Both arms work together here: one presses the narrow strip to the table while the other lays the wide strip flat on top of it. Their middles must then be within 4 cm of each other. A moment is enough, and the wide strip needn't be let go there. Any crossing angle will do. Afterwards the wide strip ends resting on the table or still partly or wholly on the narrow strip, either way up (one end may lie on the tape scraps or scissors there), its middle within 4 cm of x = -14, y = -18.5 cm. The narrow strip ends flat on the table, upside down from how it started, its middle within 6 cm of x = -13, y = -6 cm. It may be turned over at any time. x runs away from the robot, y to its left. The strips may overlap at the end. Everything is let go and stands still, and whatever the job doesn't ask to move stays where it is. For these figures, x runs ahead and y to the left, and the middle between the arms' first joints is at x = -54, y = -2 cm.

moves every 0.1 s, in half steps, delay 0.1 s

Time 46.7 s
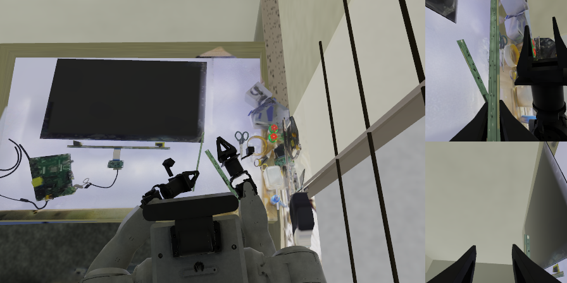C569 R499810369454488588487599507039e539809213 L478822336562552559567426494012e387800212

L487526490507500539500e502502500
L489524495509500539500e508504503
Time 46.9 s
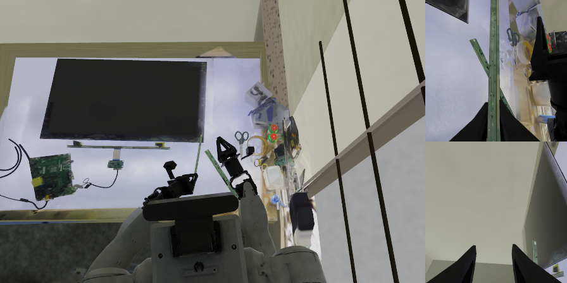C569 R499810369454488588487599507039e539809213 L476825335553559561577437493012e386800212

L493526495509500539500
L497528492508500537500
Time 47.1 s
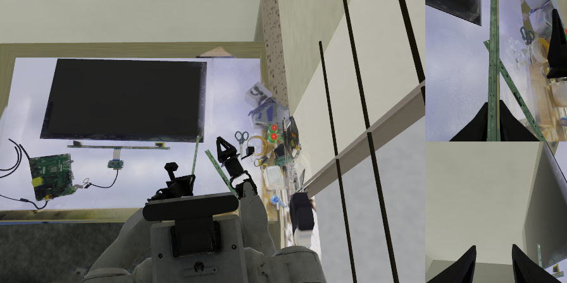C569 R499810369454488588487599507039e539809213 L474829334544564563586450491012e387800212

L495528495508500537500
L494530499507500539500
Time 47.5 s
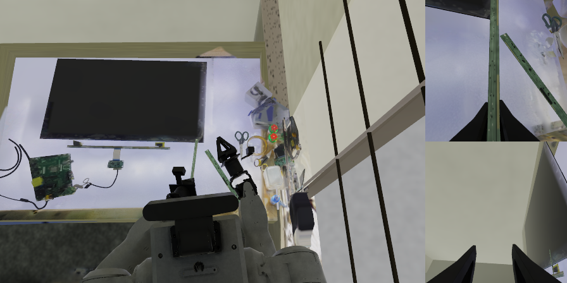C569 R499810369454488588487599507039e539809213 L473834333527570566595472490012e388801214

L500520502505500525500e542516487
L504518498504500519500
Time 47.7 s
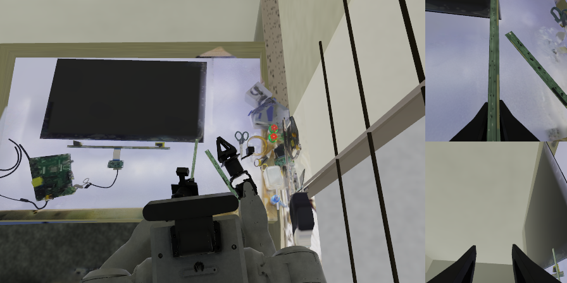C569 R499810369454488588487599507039e539809213 L472835335520570569598483489012e391802215

L509520493500502514500
L505520495500502514500e532510488
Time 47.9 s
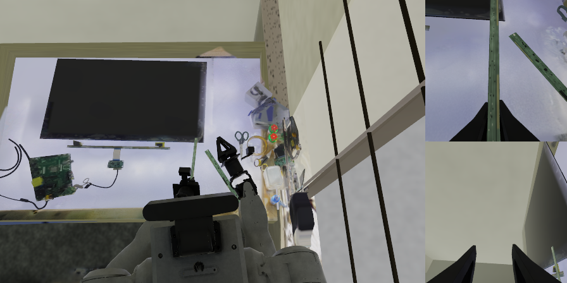C569 R499810369454488588487599507039e539809213 L474838333516570569599489489012e394804214

L496516502502500516500e538512485
L502514500502498514500
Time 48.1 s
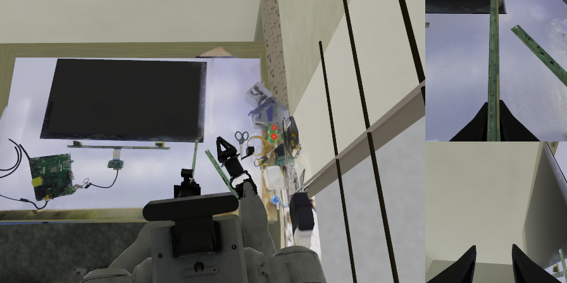C569 R499810369454488588487599507039e539809213 L471839335511570571599495489012e396804213

L513516490499500508500
L507508495
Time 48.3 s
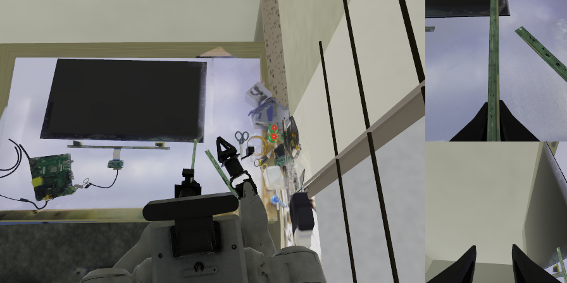C569 R499810369454488588487599507039e539809213 L472840334508570571599499490011e398805212

Le513502492
Le513502492
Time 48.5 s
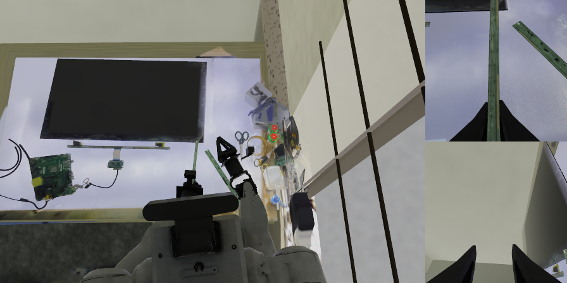C569 R499810369454488588487599507039e539809213 L472841334507570571599500490011e399805212

L502502496
L507504495
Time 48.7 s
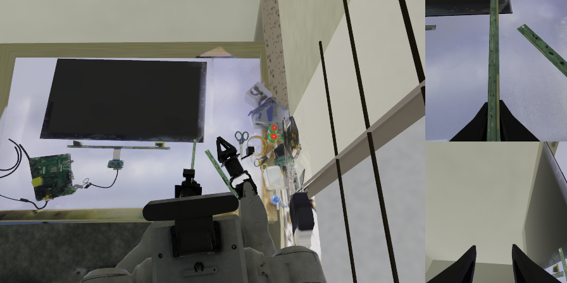C569 R499810369454488588487599507039e539809213 L472840335506570571600500491012e400806211

hold
hold
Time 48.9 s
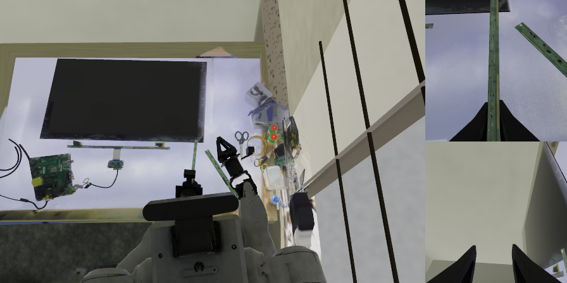C569 R499810369454488588487599507039e539809213 L472841334507570571600500490012e400806211

hold
R500500500500498498500e502500500
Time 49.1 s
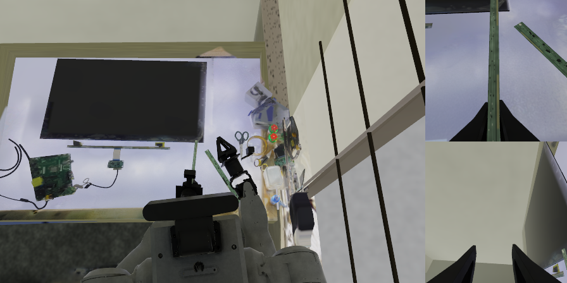C569 R499810369454488588487599507039e539809213 L472841334507570571599500490012e400806211

R496498498503498494500e502500500
R491498495505496491500e500500500
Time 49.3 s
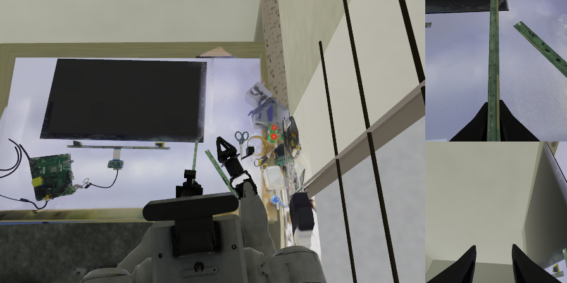C569 R498810368453488588488599507039e539809213 L472841334507570571599500490012e400806211

R487498492508494485500e500500498
R483496488511492479500e498500498
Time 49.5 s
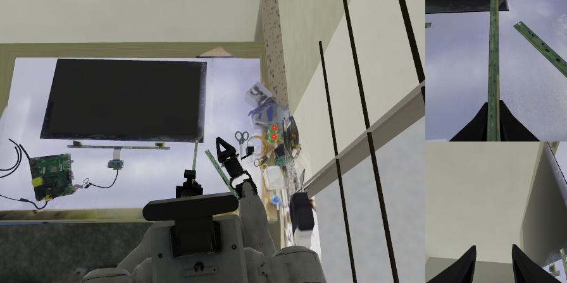C569 R497811368451489586494599510039e539809213 L472841334507570571599500490012e401806211

R480494485511492475500e497498496
R478494483513490473500e497498496
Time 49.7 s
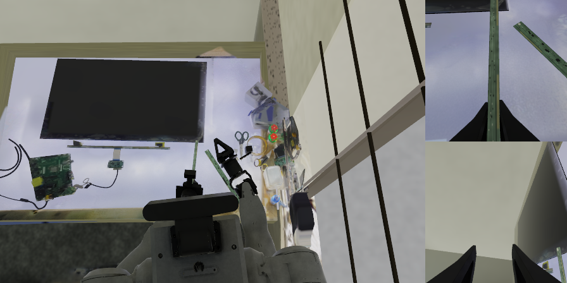C569 R496810367448489585500599513039e539809213 L472841334507570571599500490012e401806211

R476498481514488469500e497498496
R473508477514486465500e497498494
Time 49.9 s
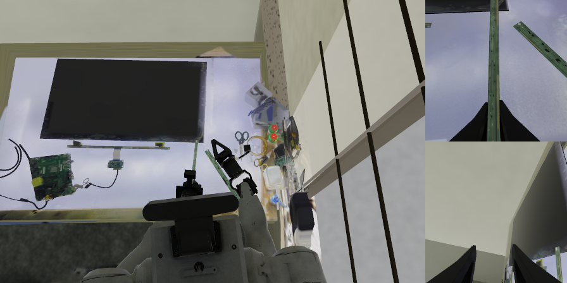C569 R493810365443492581513597519039e539809213 L472841334507570571599500490012e401806211

R473510477515486463500e495498493
R475516475513486461500e495498493
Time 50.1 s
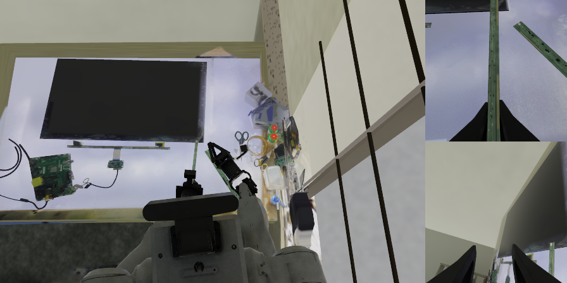C569 R490811363437495578525593526039e538808213 L472841334507570571599500490012e401806211

R477518475511484459500e495498493
R479524473511484457500e495498493
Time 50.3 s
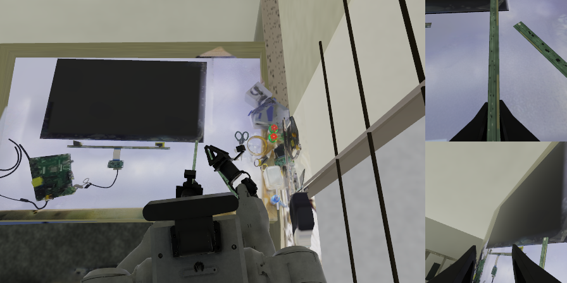C569 R488813361434500575534589530039e538808212 L472841334507570571599500490012e401806211

R485530474509484457500e493498493
R489534474507484457500e493496491
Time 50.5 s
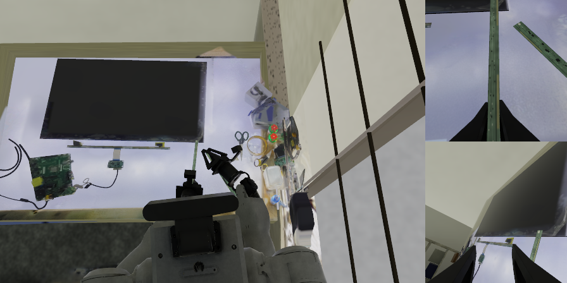C569 R485816357429510570548579537039e538808212 L472841334507570571599500490012e401806211

R497538475506486454500e495496491
R503540476506486454500e495496491
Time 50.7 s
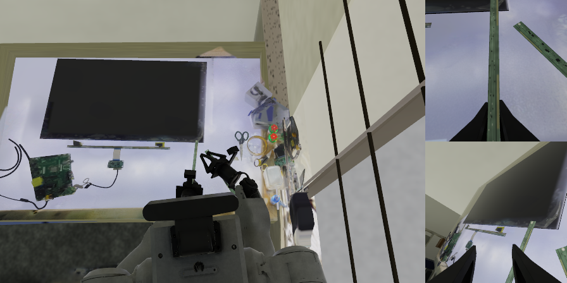C569 R485820356428518567556572541039e537808211 L472841334507570571599500490012e401806211

R509542477504488454500e495496491
R515544480501490456500e493496491
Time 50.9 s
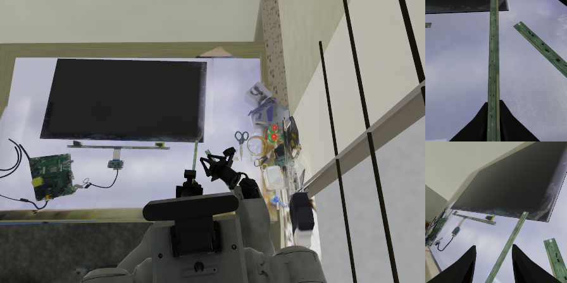C569 R485825353430532564567558546039e537808210 L472841334507570571599500490012e401806211

R519540480501490458500e493496493
R524538483499492460500e495498493
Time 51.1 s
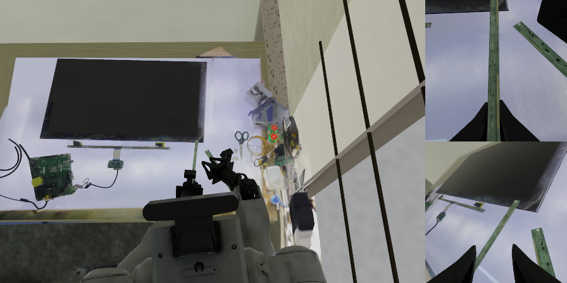C569 R487829351432540562572549548039e536807210 L472841334507570571599500490012e401806211

R530536486499494462500e495498493
R532532486498496464500e495498493
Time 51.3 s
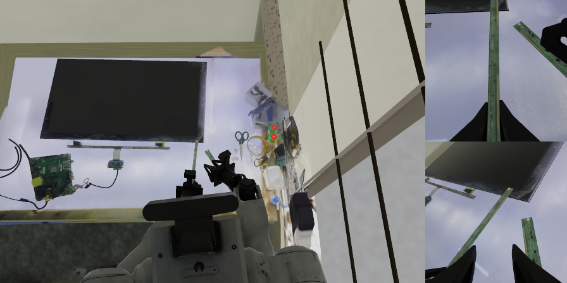C569 R490834349438552559578535551039e536807209 L472841334507570571599500490012e401806211

R534528488496496467500e495498493
R534524488496498469500e497498496
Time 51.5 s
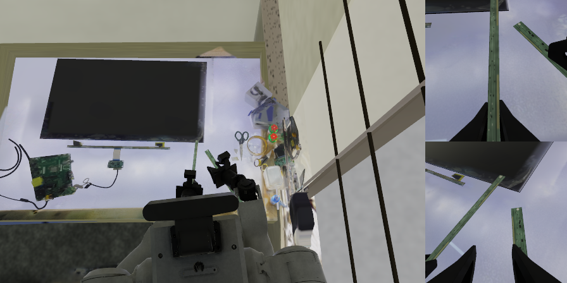C569 R493837348444560558581526552039e535807209 L472841334507570571599500490012e401806211

R533518492497500473500e497498496
R527514493499500478500e497498496
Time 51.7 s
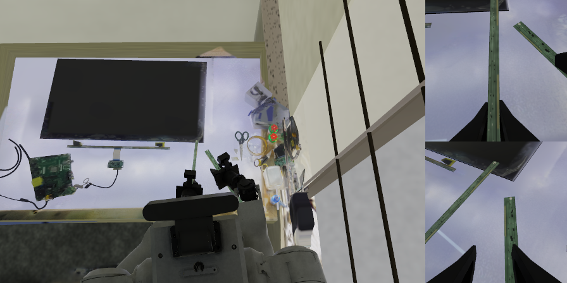C569 R497839347450565557584518552039e535807208 L472841334507570571599500490012e401806211

R521512492498500484500e497498496
R517508494497500488500e498498498
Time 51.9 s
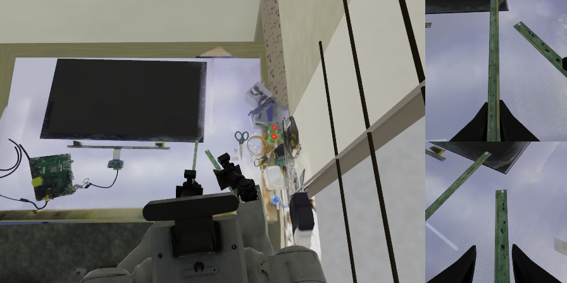C569 R499840347455569557584513552039e535807208 L472841334507570571599500490012e401806211

R510504497499500494500e498500498
R504500498e498500500
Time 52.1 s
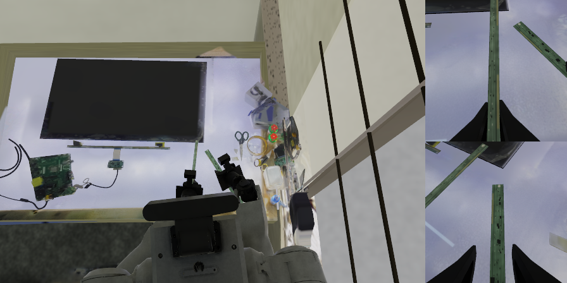C569 R500841346456570556585511552039e535807208 L472841334507570571599500490012e401806211

hold
hold
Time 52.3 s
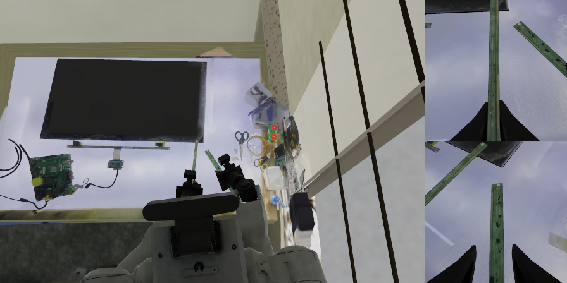C569 R500841346456570556585511552039e535807208 L472841334507570571599500490012e401806211

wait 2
R500512502 L508510499
R498522504 L516520498
R495524505 L518522498
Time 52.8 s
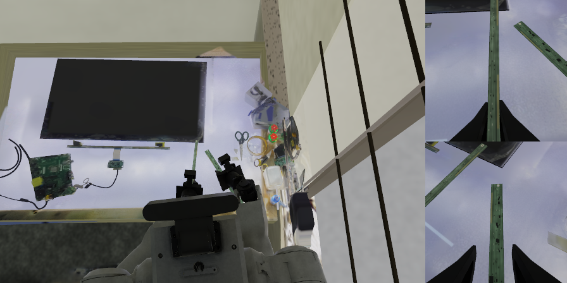C569 R500841346456570557585511552039e534806208 L473842334507570571599501490012e401806211

R496524503 L518516498e534506484
R497514506e515504506 L510508503e535506480
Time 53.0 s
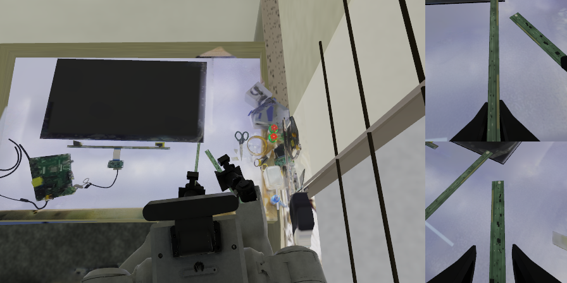C569 R500844346456570556584511552039e534806208 L475844334508570571599501489012e404806210

R500512504e520504504 L504512498
R500516500 L509516493
